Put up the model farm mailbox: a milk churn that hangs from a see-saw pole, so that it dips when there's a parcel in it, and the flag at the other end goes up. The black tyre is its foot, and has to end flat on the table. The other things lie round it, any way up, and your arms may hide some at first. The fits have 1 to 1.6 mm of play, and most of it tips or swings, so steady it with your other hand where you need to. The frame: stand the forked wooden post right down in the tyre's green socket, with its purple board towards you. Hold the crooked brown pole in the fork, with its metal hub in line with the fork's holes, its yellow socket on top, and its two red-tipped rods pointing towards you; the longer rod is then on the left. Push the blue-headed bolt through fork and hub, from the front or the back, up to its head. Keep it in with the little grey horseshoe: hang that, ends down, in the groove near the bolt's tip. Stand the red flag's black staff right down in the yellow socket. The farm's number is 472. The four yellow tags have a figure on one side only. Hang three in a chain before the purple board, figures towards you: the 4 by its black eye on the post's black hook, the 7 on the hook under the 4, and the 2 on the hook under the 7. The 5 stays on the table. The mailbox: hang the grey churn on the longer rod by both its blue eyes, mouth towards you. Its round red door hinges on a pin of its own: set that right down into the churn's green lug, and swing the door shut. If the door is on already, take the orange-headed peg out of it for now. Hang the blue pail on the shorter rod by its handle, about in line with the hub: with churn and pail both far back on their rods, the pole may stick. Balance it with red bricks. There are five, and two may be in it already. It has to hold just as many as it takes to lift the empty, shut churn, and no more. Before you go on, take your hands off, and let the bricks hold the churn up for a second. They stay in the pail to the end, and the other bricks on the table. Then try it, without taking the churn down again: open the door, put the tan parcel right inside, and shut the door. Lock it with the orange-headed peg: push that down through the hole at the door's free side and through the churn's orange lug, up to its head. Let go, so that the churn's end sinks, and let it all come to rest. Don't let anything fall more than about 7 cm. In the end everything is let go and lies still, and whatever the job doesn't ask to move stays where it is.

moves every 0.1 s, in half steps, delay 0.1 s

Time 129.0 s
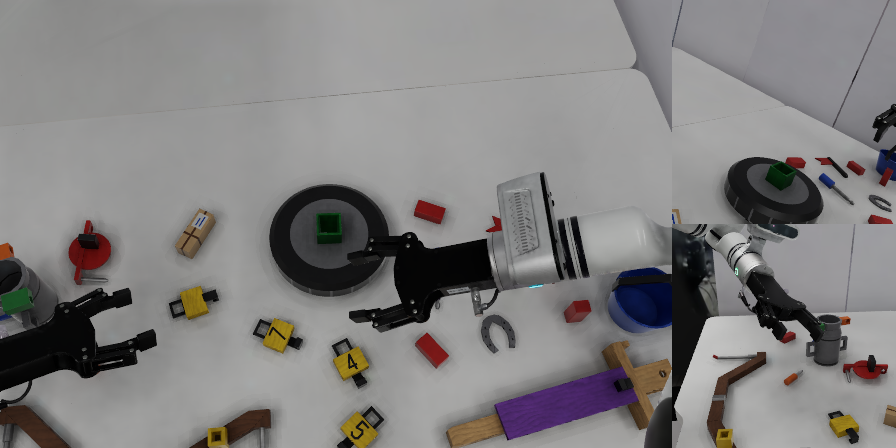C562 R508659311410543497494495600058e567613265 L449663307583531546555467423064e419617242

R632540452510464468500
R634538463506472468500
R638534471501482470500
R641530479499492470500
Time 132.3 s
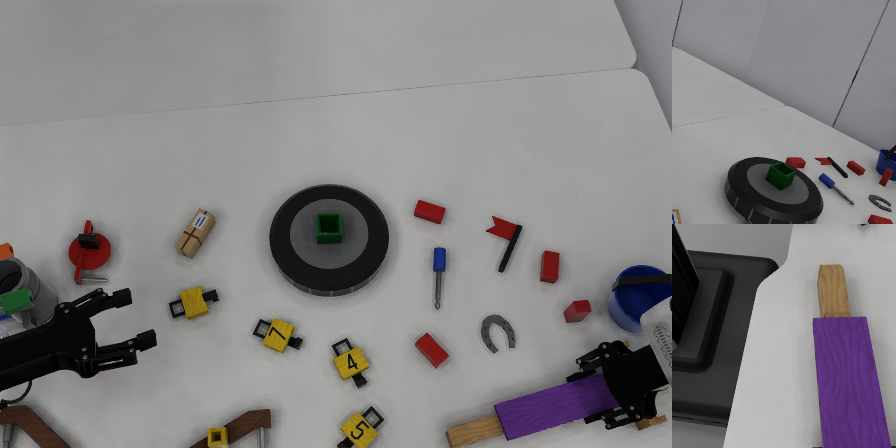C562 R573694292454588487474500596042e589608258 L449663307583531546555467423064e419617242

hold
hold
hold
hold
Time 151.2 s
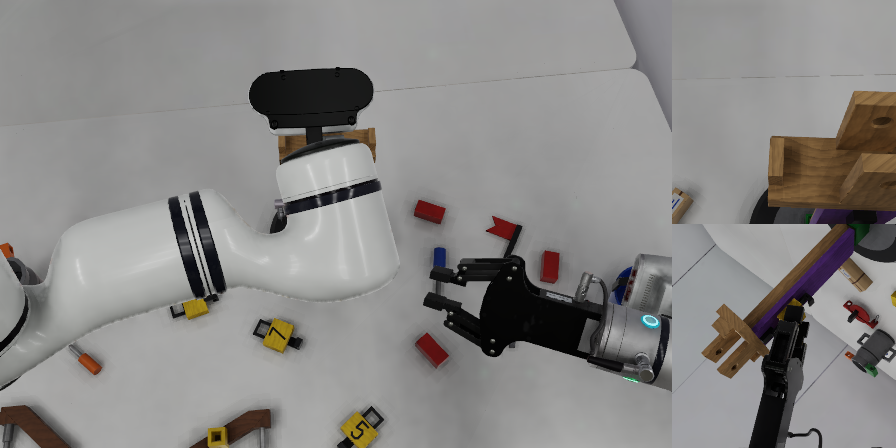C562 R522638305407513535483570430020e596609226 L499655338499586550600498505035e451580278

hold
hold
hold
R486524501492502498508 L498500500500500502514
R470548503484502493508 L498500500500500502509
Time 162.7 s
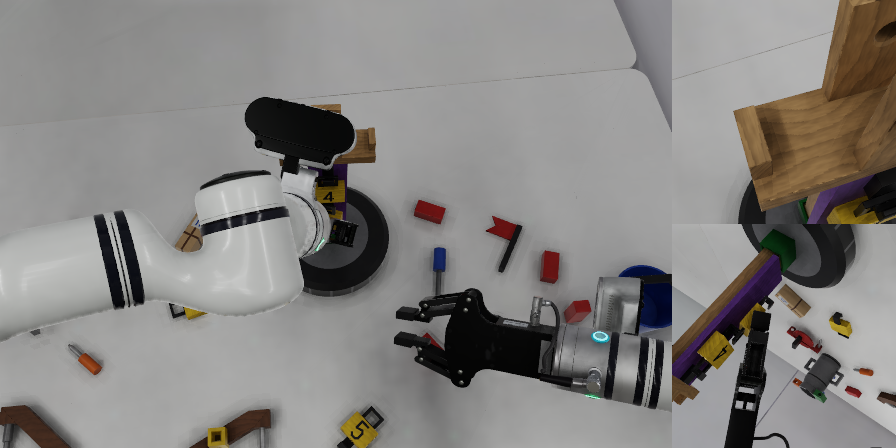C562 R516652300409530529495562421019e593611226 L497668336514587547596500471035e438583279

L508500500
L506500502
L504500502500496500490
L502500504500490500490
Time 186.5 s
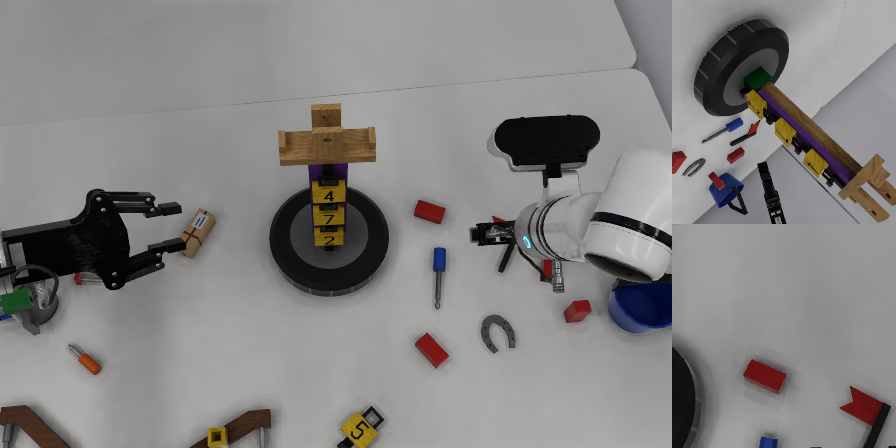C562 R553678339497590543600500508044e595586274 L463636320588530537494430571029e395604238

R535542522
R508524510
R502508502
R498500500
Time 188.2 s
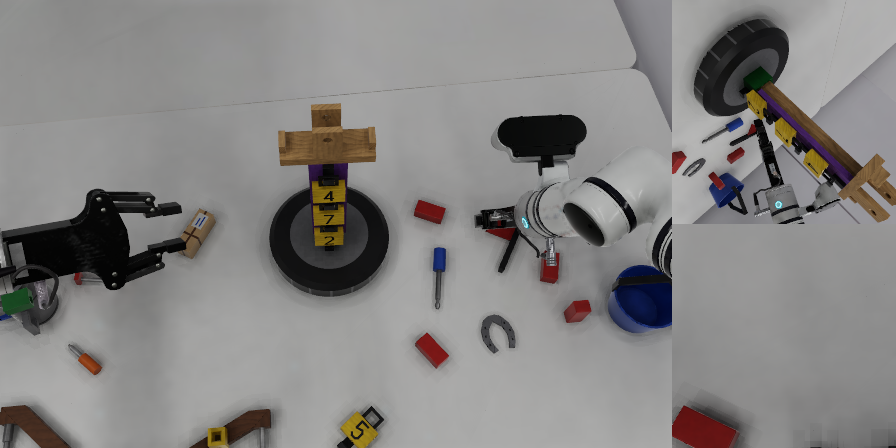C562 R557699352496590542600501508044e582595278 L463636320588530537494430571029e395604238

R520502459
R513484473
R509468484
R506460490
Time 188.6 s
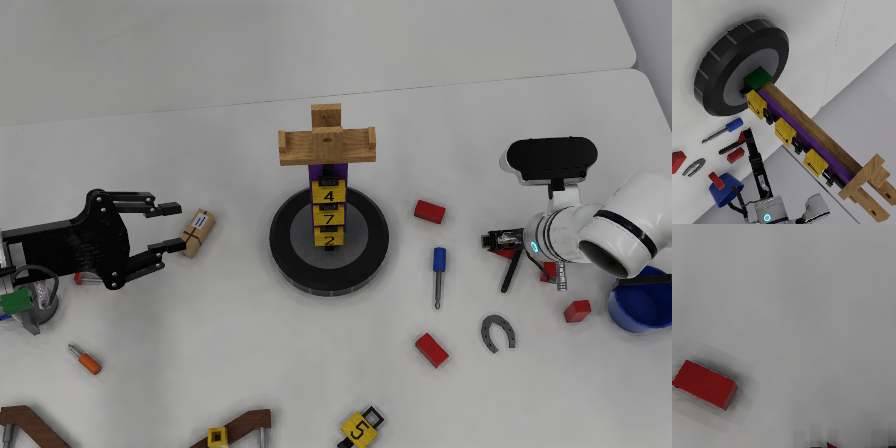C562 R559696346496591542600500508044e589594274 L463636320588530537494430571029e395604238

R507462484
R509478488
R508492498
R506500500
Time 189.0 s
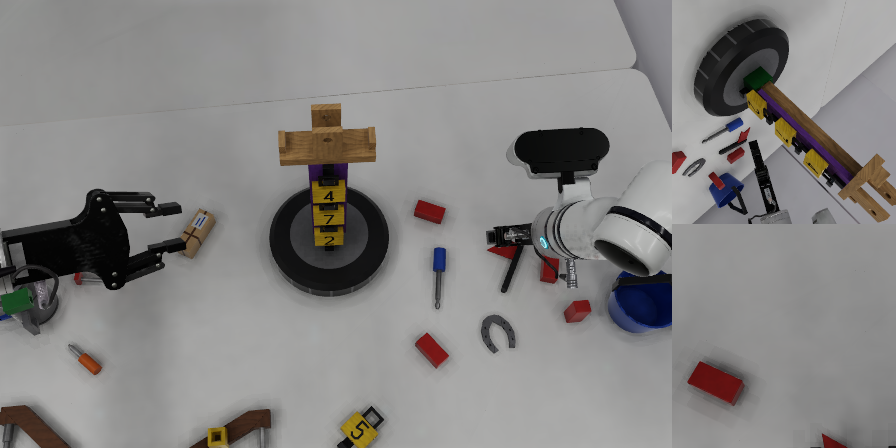C562 R559691345496591542600500508044e592591273 L463636320588530537494430571029e395604238

hold
hold
R501494474
R499486448
R498482422
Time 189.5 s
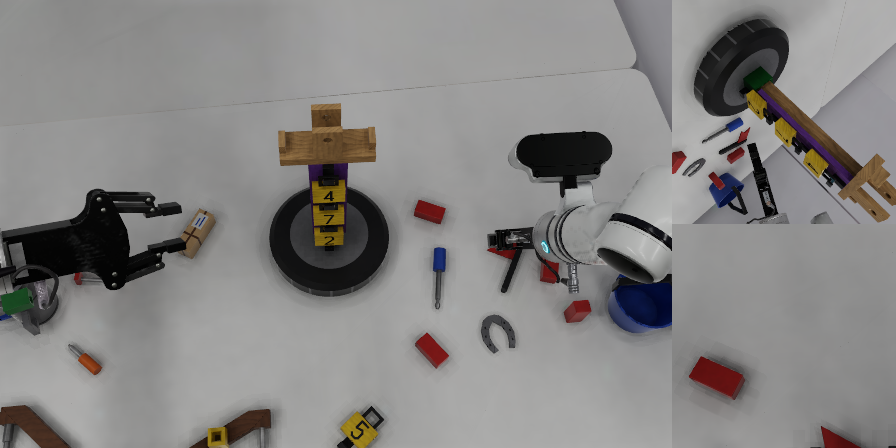C562 R559690341496591542600500508044e594591271 L463636320588530537494430571029e395604238

R498478410
R500484424
R503488446
R503494474
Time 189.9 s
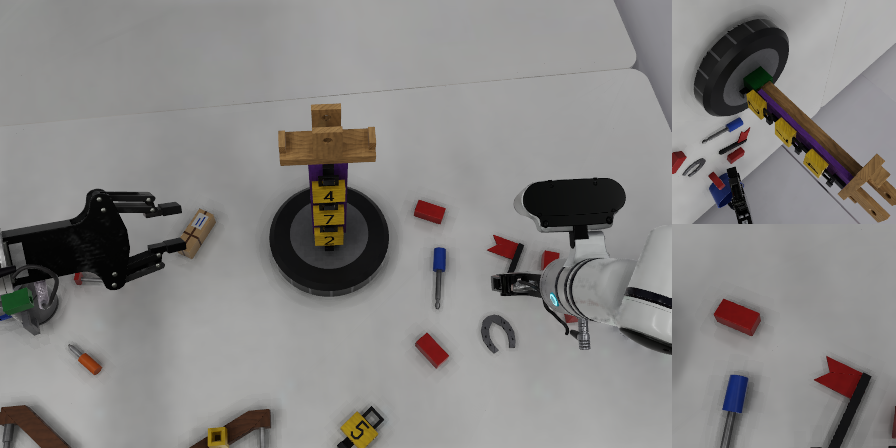C562 R558686325496591542600500508044e601590263 L463636320588530537494430571029e395604238

R502498492
hold
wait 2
R505496526
R507494554
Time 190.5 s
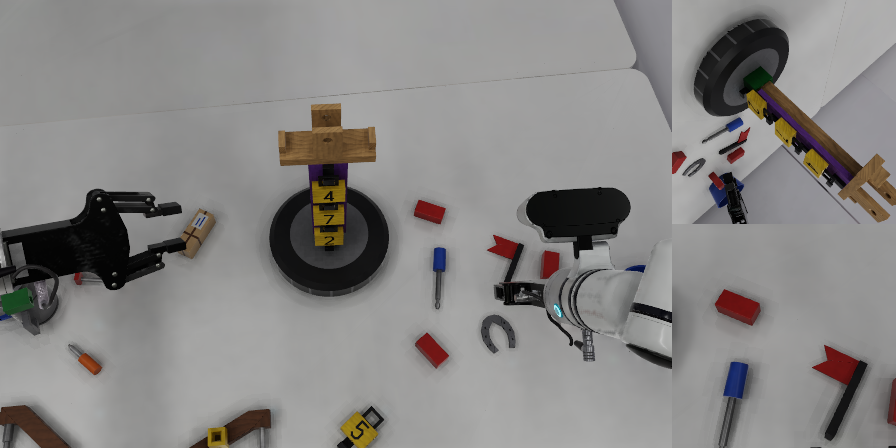C562 R558686324497591542600500508044e602590263 L463636320588530537494430571029e395604238

R503490564
R495492556
R495496530
R493498512
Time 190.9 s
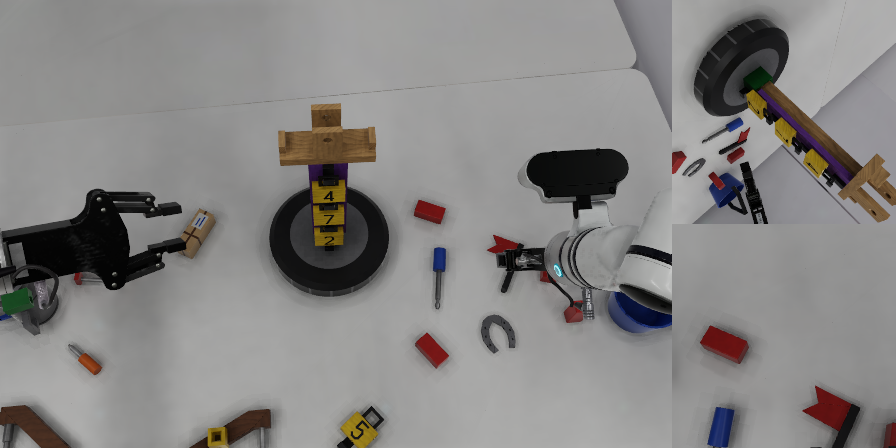C562 R560685335497591542600499508044e599588268 L463636320588530537494430571029e395604238

R496502500
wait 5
R497514522
R496528542
R492534548
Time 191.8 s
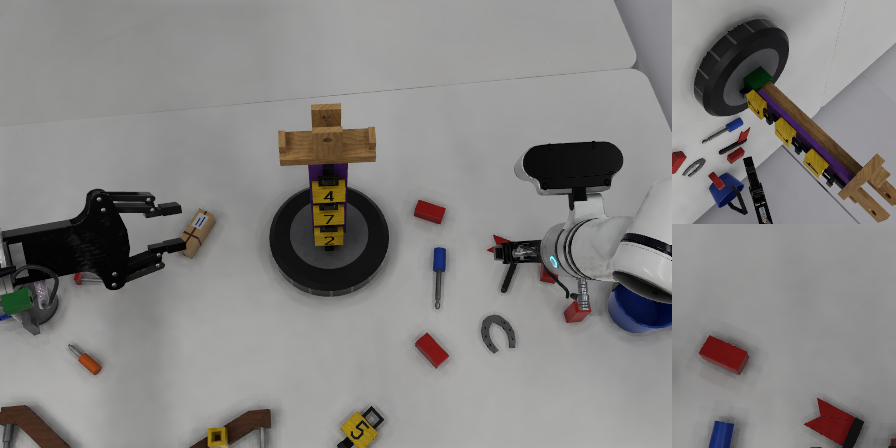C562 R560688339497591542600499508044e596589271 L463636320588530537494430571029e395604238

R490538546
R490538532
R491536522
R493534514
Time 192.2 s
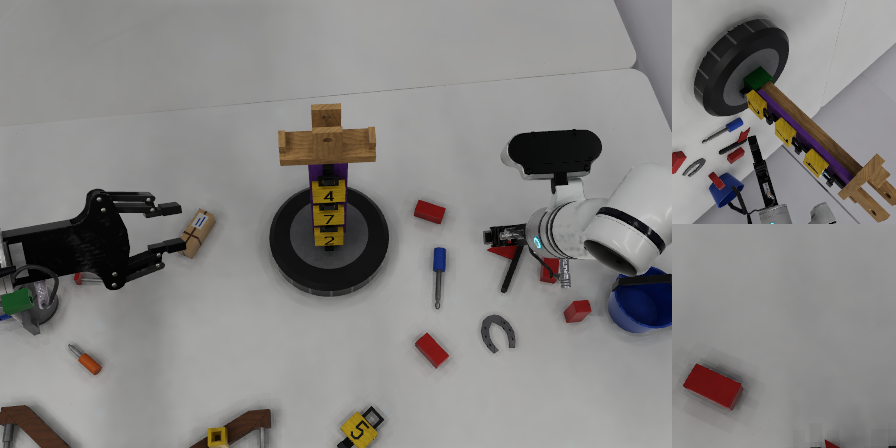C562 R559696346497591542600499508044e589593275 L463636320588530537494430571029e395604238

R495528512
R498514490
R504504468
R510502456
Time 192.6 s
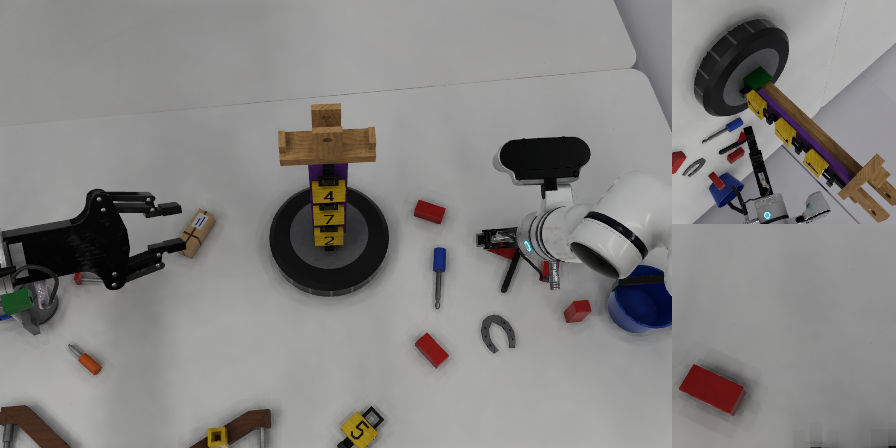C562 R557699346496590543600500508044e587595275 L463636320588530537494430571029e395604238

R518502459
R511484473
R509468482
R509460488
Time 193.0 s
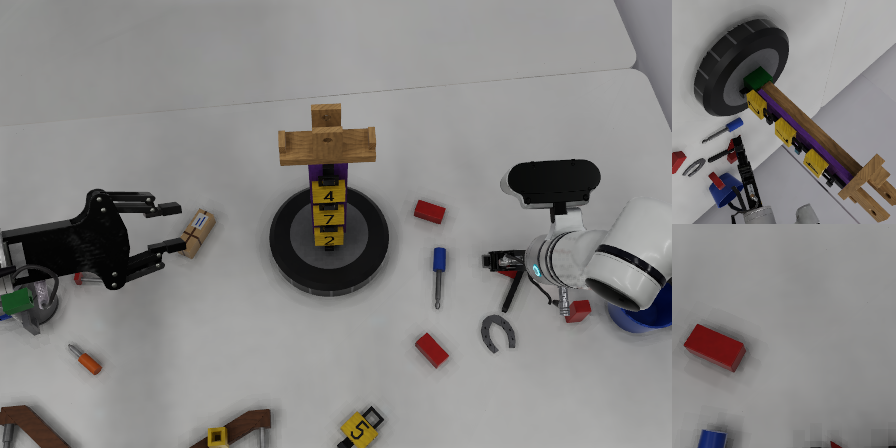C562 R558696339496591542600500508044e593594270 L463636320588530537494430571029e395604238

R509462486
R508478490
R506492496
R506500498
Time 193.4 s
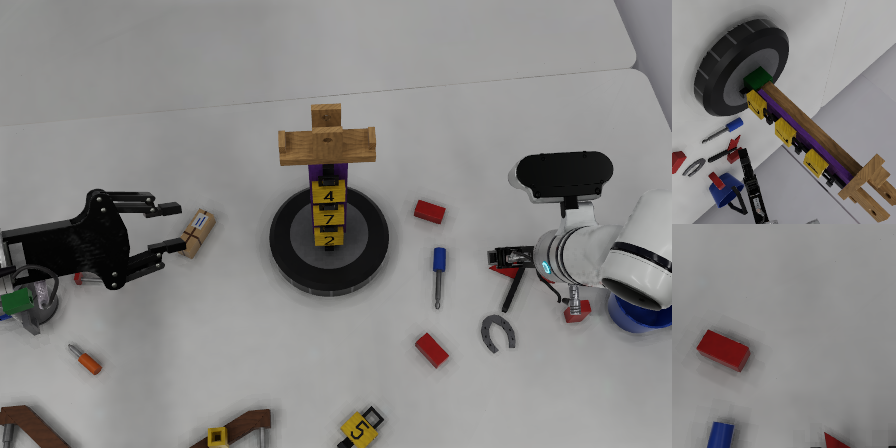C562 R559691337496591542600500508044e596591269 L463636320588530537494430571029e395604238

R504500500
R504500500
R504500500
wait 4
R499492474
R497486448
R496484422
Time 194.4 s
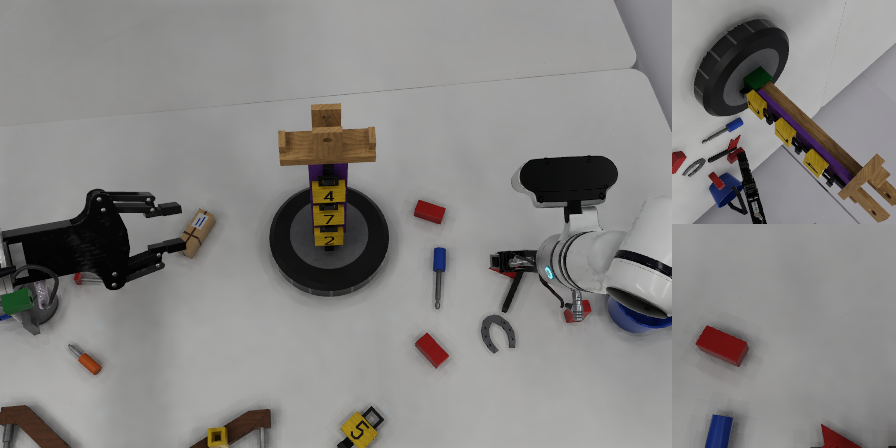C562 R559690332497591542600500508044e598591266 L463636320588530537494430571029e395604238

R496480410
R496482424
R499488444
R499494472
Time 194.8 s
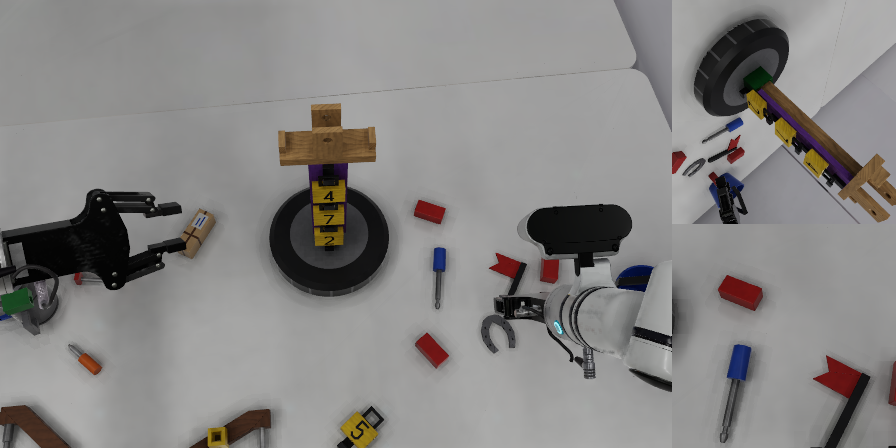C562 R558686318497590542600500508044e603591259 L463636320588530537494430571029e395604238

R501500488
hold
hold
hold
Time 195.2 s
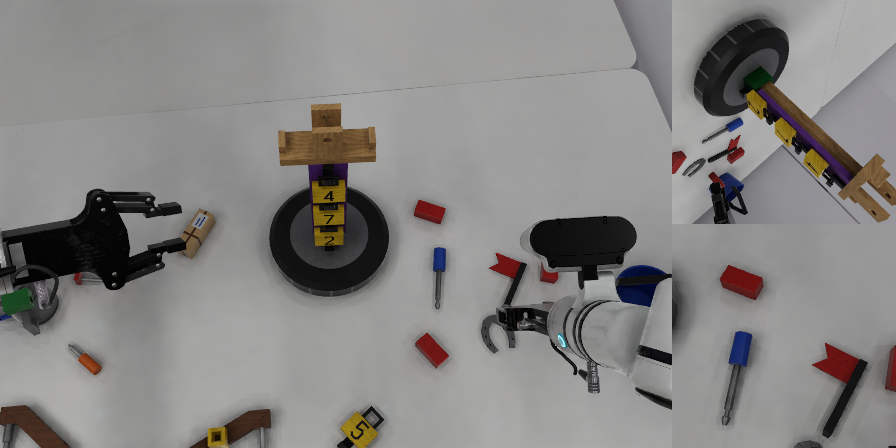C562 R558686317497591542600500508044e604591258 L463636320588530537494430571029e395604238

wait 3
R509494526496482496482
R517486553494466492482
R518474573502458496489
R509476565504452504500
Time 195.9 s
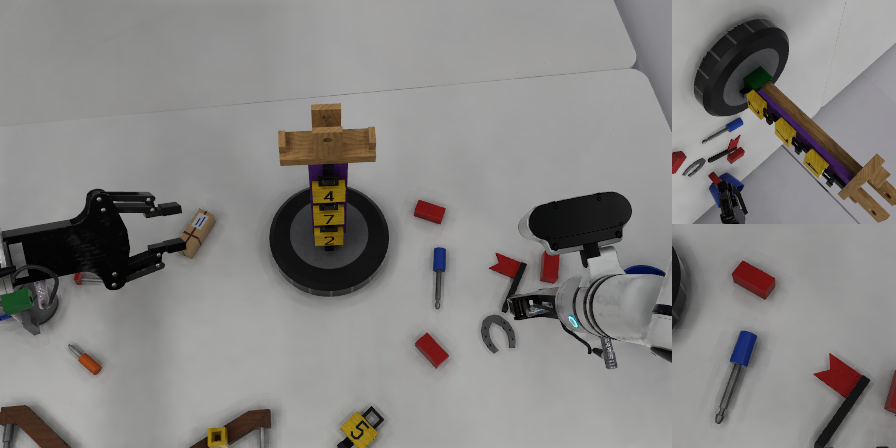C562 R560685322493592539597497526027e604584263 L463636320588530537494430571029e395604238

R506496548502468508500
R502508546506486508500
R493510522504494504500
R494502506
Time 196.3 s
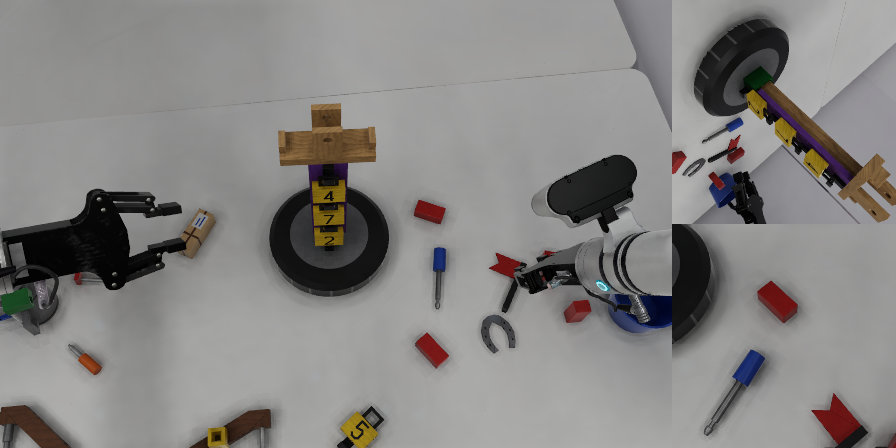C562 R561685330482591537589499545027e604576268 L463636320588530537494430571029e395604238

R494498502
R496498502
R496498502
R496498502
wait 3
R489514519
R480528537
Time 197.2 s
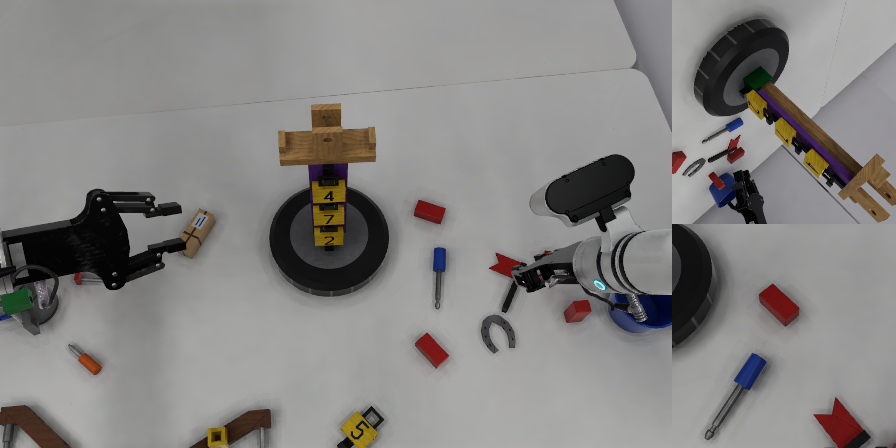C562 R560686331481591538589499546027e603577269 L463636320588530537494430571029e395604238

R474536543
R472540541
R479540529
R483538519
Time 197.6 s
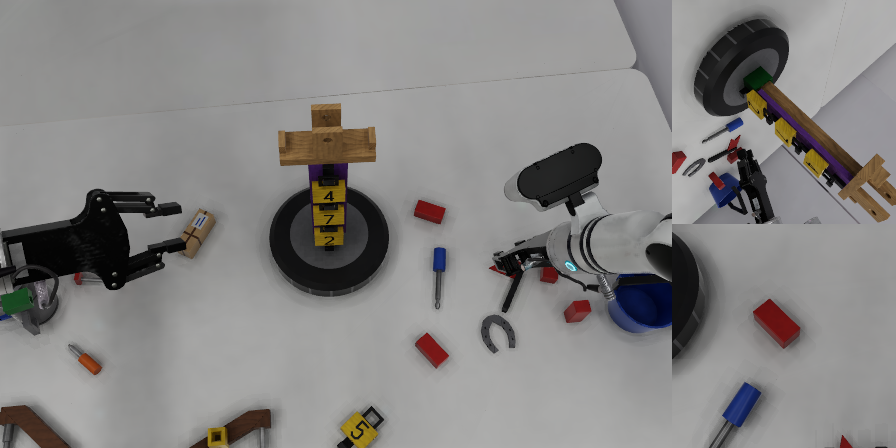C562 R556694340481591538589499546027e596583275 L463636320588530537494430571029e395604238

R489534511
R492528510
R500516492
R511506475
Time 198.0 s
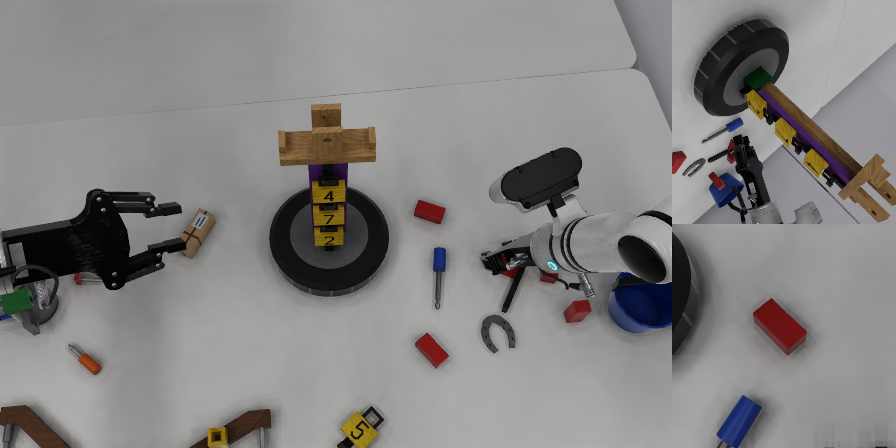C562 R554699341481590538589500545027e592588276 L463636320588530537494430571029e395604238

R522502463
R528502463
R526502463
R526502463
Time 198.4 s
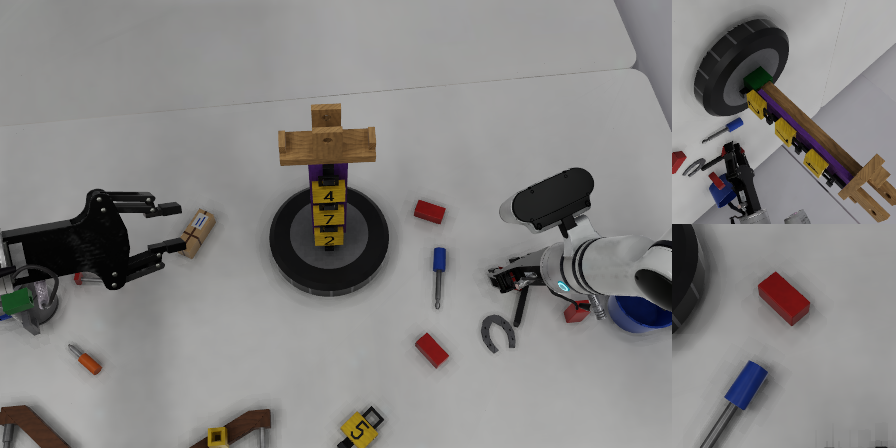C562 R558699334481591538589500546027e597587272 L463636320588530537494430571029e395604238

R524500465
R522500465
R517484477
R515470485
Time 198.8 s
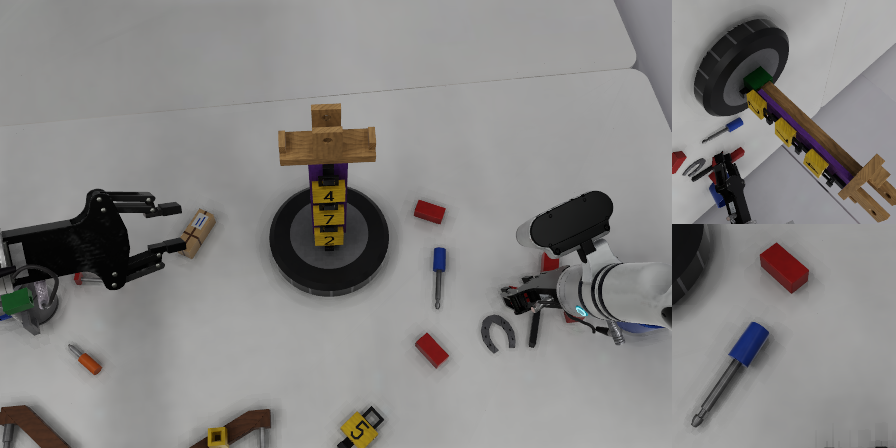C562 R561698327480591537589500546027e602586267 L463636320588530537494430571029e395604238

R512460491
R515464485
R513480489
R510496496
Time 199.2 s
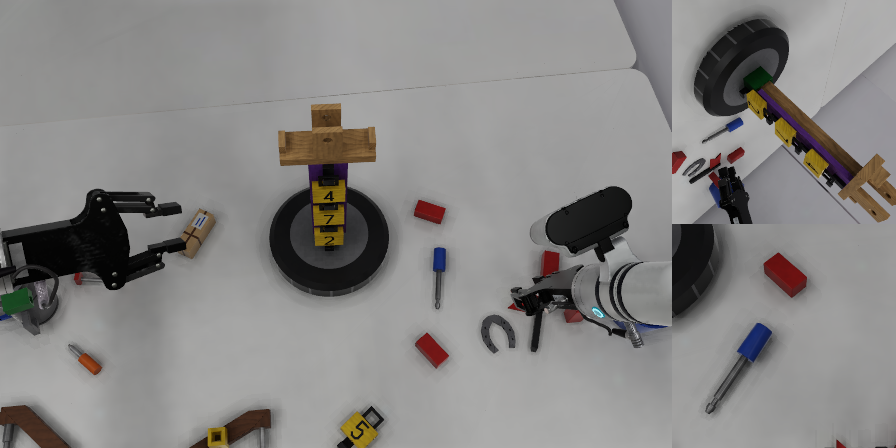C562 R562692326480590538589500546027e605582265 L463636320588530537494430571029e395604238

R506502498
R504500498
R504500498
R504502500
R502502500
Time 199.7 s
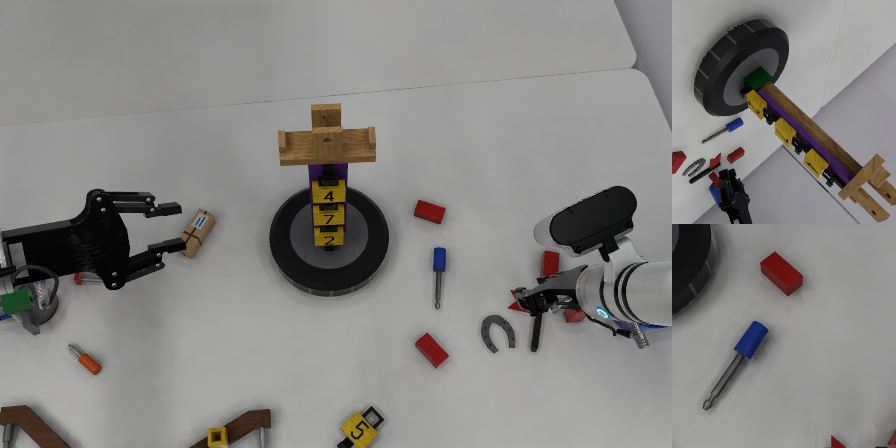C562 R562691326481591538589500546027e605581264 L463636320588530537494430571029e395604238

hold
hold
hold
R507492474
R517486449
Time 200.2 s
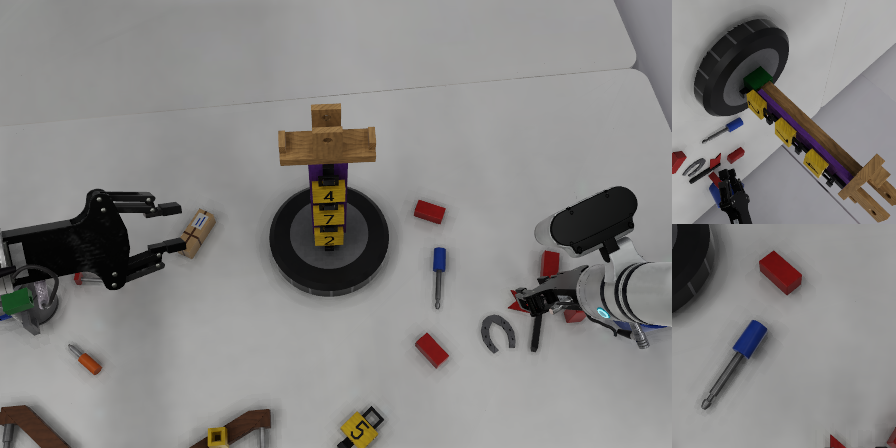C562 R562691324480590538589500546027e607580261 L463636320588530537494430571029e395604238

R528484421
R533480407
R528482421
R525488441
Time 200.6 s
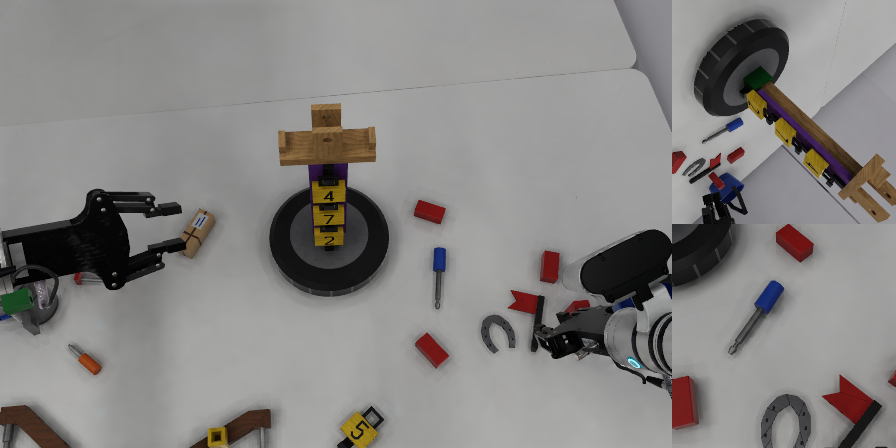C562 R566687310480590538589500546027e612578252 L463636320588530537494430571029e395604238

R513492475
R506498490
hold
hold
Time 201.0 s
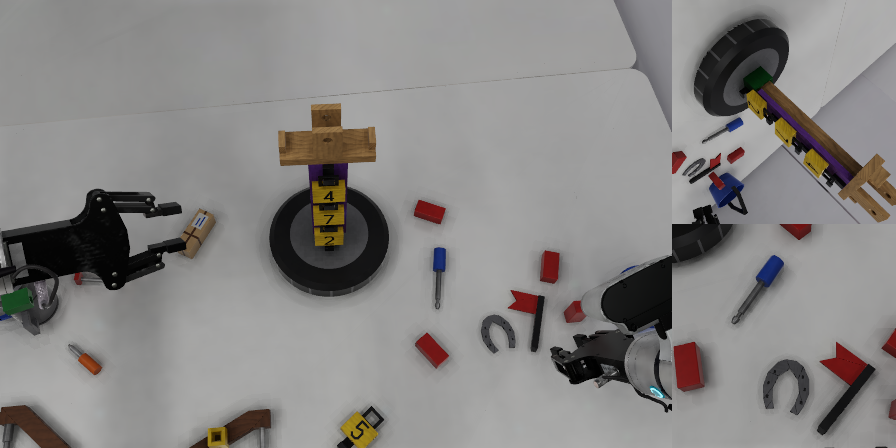C562 R569686305481591538589500546027e614577247 L463636320588530537494430571029e395604238

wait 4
R470500495498494500509
R442498489496490498509
R403496485494476498506
R381494480492466496500
R367490479490454496500
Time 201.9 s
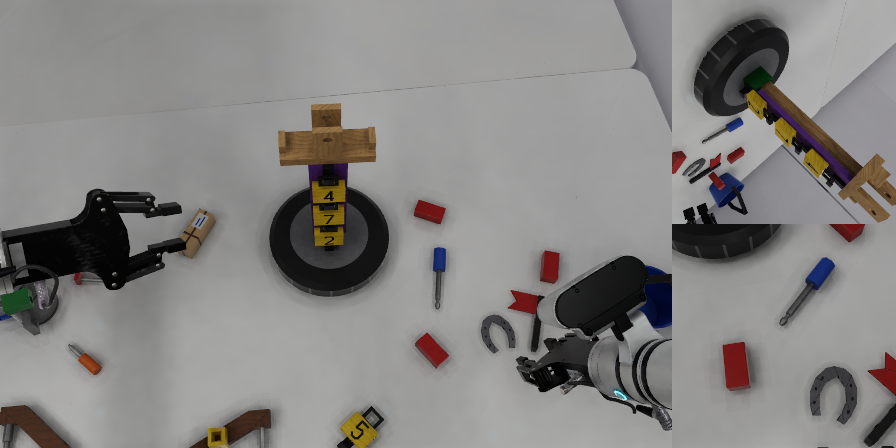C562 R553686302479593531582500558035e609579256 L463636320588530537494430571029e395604238

R365490477488446495500
R365486477486438497500
R367482475484432501500
R371478476488430505500
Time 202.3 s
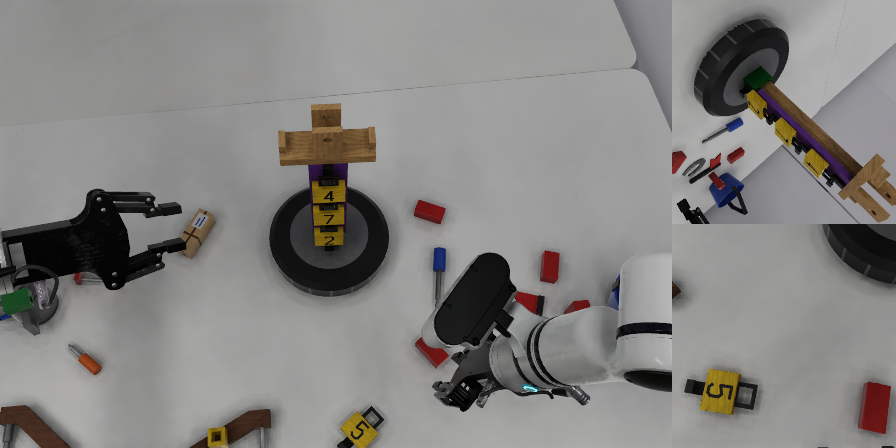C562 R527684295472596509548506587035e596580275 L463636320588530537494430571029e395604238

R371474476492430510500
R371478474497428514500
R371480474501428516500
R371488474503432516500
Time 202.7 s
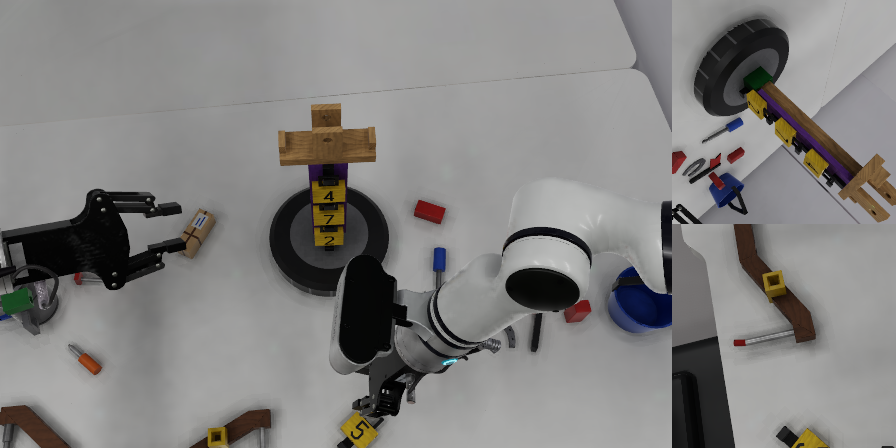C562 R501679291464593490495509599035e577579288 L463636320588530537494430571029e395604238

R367494475503436518500
R381512472501446516500
R395524469501454516500
R427530470500468510500
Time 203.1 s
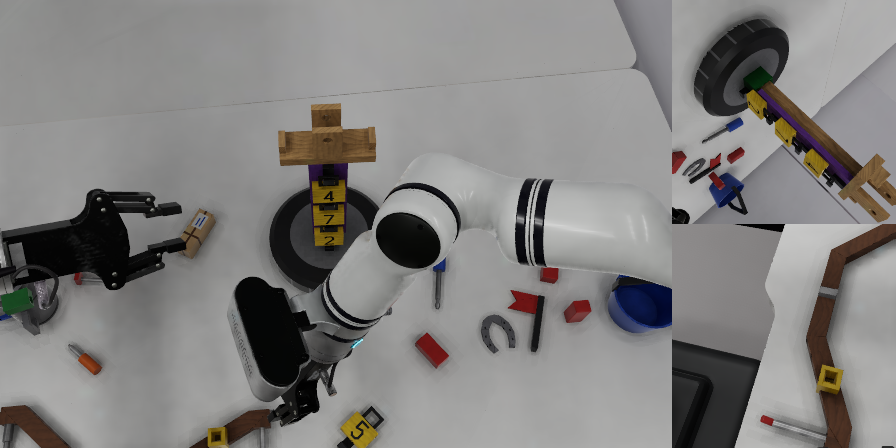C562 R478681287459589478454501589035e560586290 L463636320588530537494430571029e395604238

R449530475498482506500
R477518485498492502500
R491506490
hold
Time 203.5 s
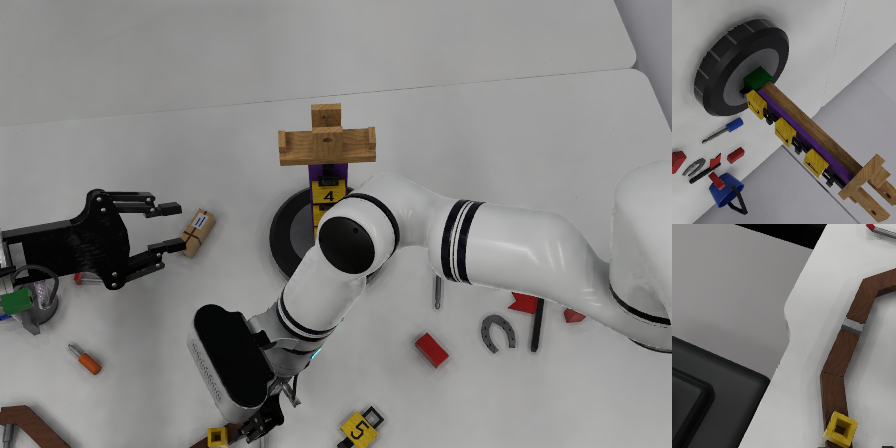C562 R472684285459587474448501585035e551591288 L463636320588530537494430571029e395604238

hold
hold
R473514485
R445528473
R446542463
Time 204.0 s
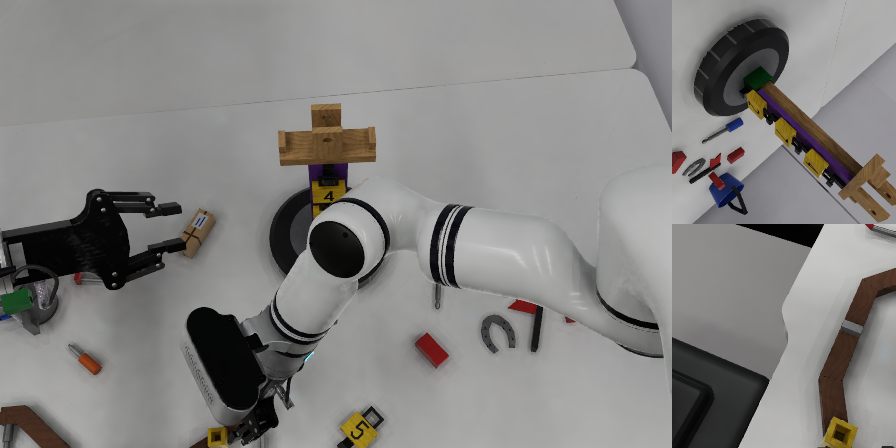C562 R469686283459587474448501586035e548592287 L463636320588530537494430571029e395604238

R460552462
R473548473
R479538479
R489520489
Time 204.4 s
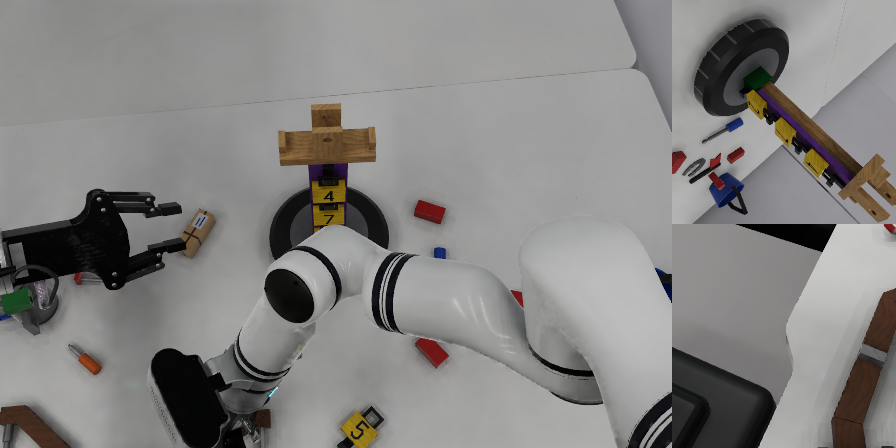C562 R461696278459587474448501585035e538598282 L463636320588530537494430571029e395604238

R494506494
R498500500500498500474
R500500500500498500474
R500500498500500500484
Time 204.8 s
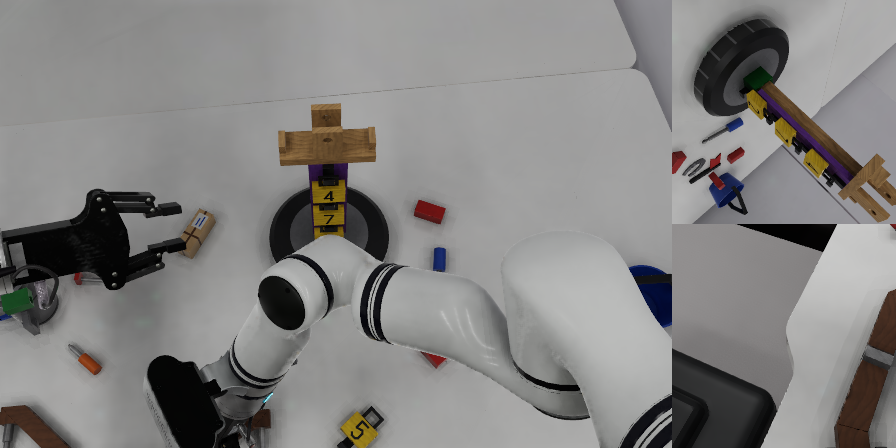C562 R460697277459587473447501585023e536599280 L463636320588530537494430571029e395604238

R500500498500500500491
R500500500500500500491
R500500502500500500491
hold
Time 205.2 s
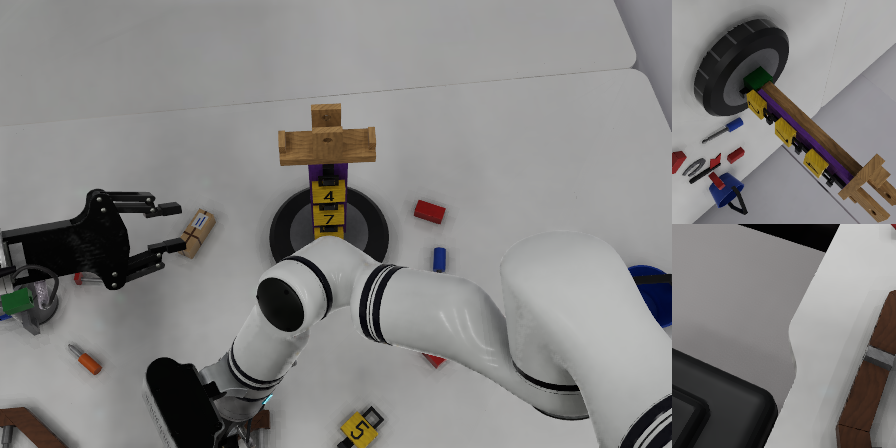C562 R460697277459587473447501585020e537599280 L463636320588530537494430571029e395604238

hold
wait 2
R500476500
R500454500
R515434521502506508490
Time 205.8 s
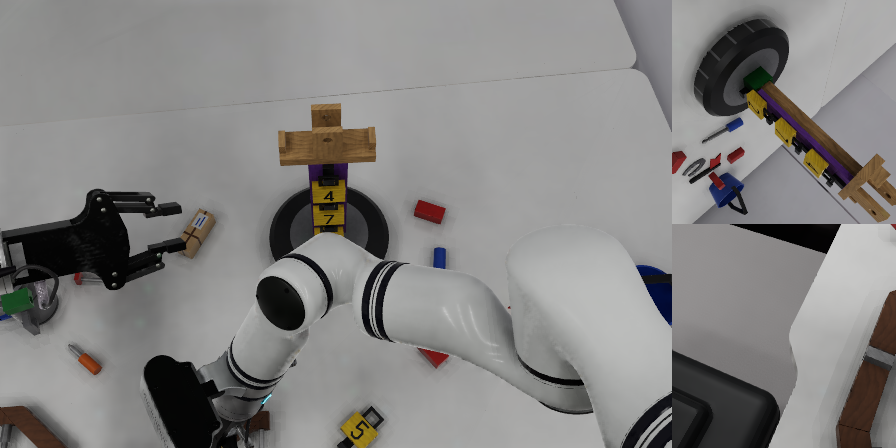C562 R460694276459587473448502585020e540598281 L463636320588530537494430571029e395604238

R530428538503512516490
R565432565503524528490
R588434580500532536490
R598442585498538538490
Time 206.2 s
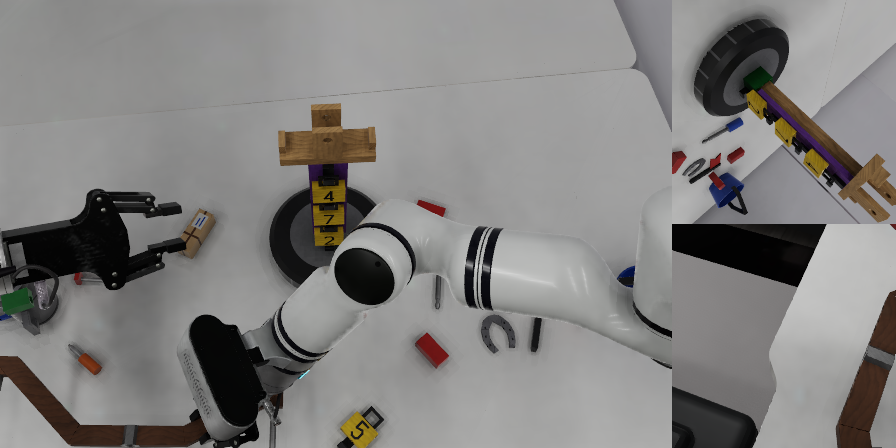C562 R469677286440578480460492591020e563596283 L463636320588530537494430571029e395604237

R588444574496538540490
R567466555495530530490 L479510479516502507500
R550486542493520518490 L456520458529504513500
R523494519496508510490 L433532433551506527500
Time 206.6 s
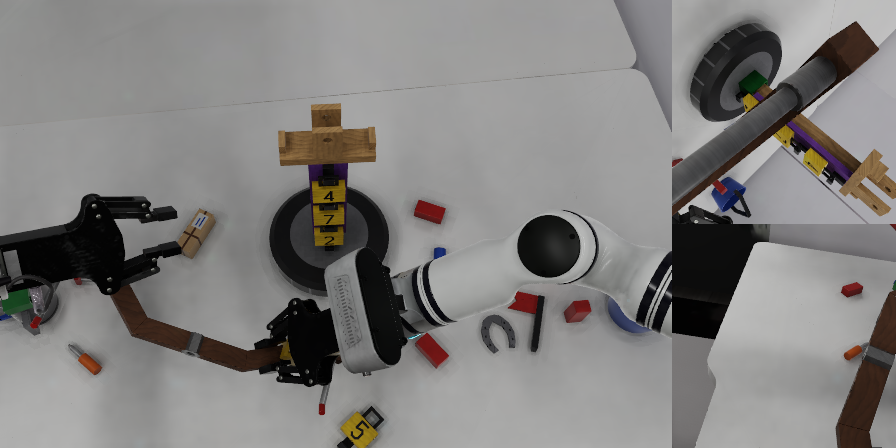C562 R483669299422562492480487597020e584600273 L459638316588529538499422563029e394605232

R506498506 L424534420570510537500
R498500496 L419540428568510539500
L419542442562510537500e517516445
L451546478551510531500e525522483
